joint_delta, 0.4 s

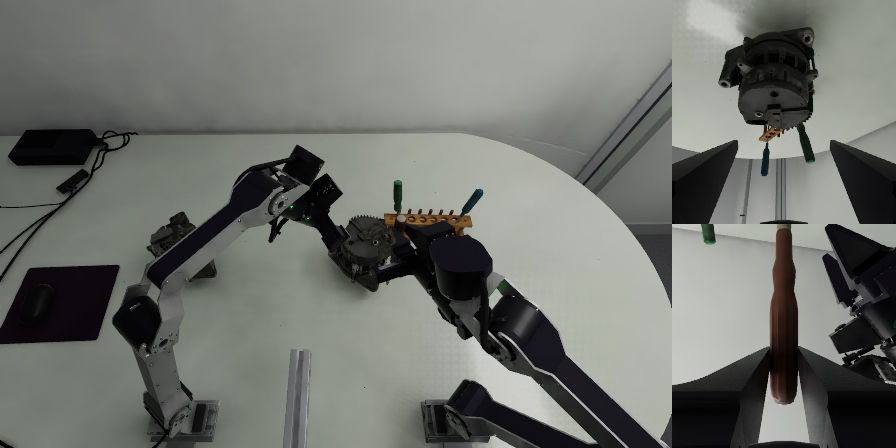R joints 45 50 64 -36 23 10, 249 -142 388, 88 32 -36, -34 94 0, 18. L joints -38 108 107 -54 12 18, 353 -35 261, 30 -52 -80, 87 50 0, 88. Camera -82 -33 888, 57 0 -82, 0 -100 0

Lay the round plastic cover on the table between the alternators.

R525438489464483490482 L486644678444515534500
